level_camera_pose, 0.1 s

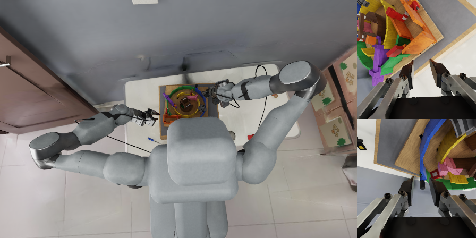R 159 1129 546, -29 85 44, -85 -2 -52, 30. L -132 1174 394, 51 82 26, -44 51 -74, 28. Camera 1316, 0 95 31, 100 0 0
R540782386471585544415498448030 L467794348551582526456551426028

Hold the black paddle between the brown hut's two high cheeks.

R547783392471584546413497450030 L466798345548585522455545423029
